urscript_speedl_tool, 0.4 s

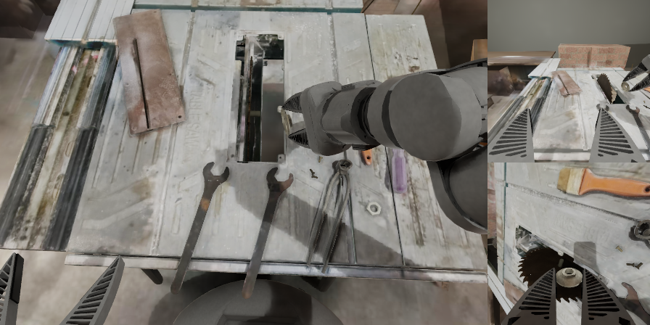R 87 483 289, -26 84 47, 23 53 -82, 47. L -227 385 24, 2 39 92, 100 1 -3, 119. Camera 551, -1 92 39, 100 1 0

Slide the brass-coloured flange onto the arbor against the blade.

speedl(in_tool([-0.027, -0.037, 0.066, -0.05, 0.01, 0.33]), a=5) # right
rq_move(177) # right
speedl(in_tool([0.000, 0.000, 0.000, 0.00, 0.00, 0.00]), a=5) # left
rq_move(2) # left
